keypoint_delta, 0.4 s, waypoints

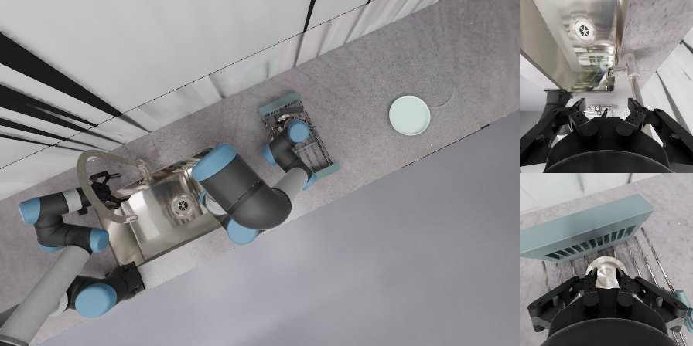R 121 1152 338, -4 92 39, 100 0 10, 39. L -536 998 37, 64 70 30, -43 0 90, 85. Camera 1422, -1 100 9, 100 1 0

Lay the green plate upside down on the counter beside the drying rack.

R501468500495501500504501501 L500500500498500504502500496
